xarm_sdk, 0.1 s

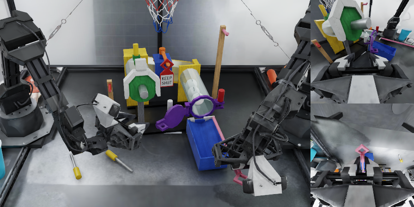R -263 -191 120, 34 4 -94, -14 99 -1, 14. L -93 64 130, 74 -65 -20, -66 -75 -1, 50. Camera -830 7 729, 81 1 -59, 1 -100 0
right.set_servo_cartesian([-262.6, -191.2, 119.7, -179.3, 19.9, -171.7])
right.set_gripper_position(156)
left.set_servo_cartesian([-93.1, 64.2, 129.6, -177.1, -78.3, -44.2])
left.set_gripper_position(544)

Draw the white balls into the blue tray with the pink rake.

right.set_servo_cartesian([-254.4, -183.0, 131.3, -180.6, 18.5, -172.2])
right.set_gripper_position(0)
left.set_servo_cartesian([-93.1, 64.3, 129.5, -177.0, -78.3, -44.3])
left.set_gripper_position(551)
